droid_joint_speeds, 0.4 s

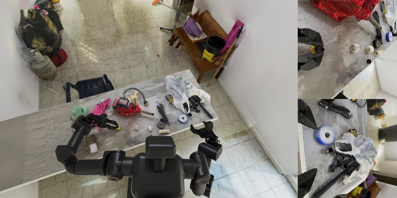R joints 18 -8 -27 -153 16 72 57, 382 -328 113, 79 23 -57, 27 -96 -2, 95. L joints 8 78 -8 -94 30 -10 -72, 349 334 52, 0 -70 -71, -100 0 0, 14. Camera -86 39 1337, 48 2 -88, 3 -100 -1

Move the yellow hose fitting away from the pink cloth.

[0.00, 0.00, 0.00, 0.00, 0.00, 0.00, 0.00, 0.00, -0.05, -0.08, -0.04, 0.05, -0.06, -0.01, -0.03, 0.66]
